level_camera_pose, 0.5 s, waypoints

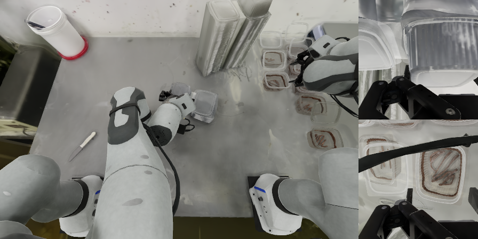R 522 571 441, 1 91 41, -3 41 -91, 76. L 0 601 350, 17 64 75, -96 -7 27, 82. Camera 717, 0 94 35, 100 0 0
R631643360501591541497541409076 L500650338517564575404493527082

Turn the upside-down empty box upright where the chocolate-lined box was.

R631640362501591540497540409088 L500652337516565575404493526083
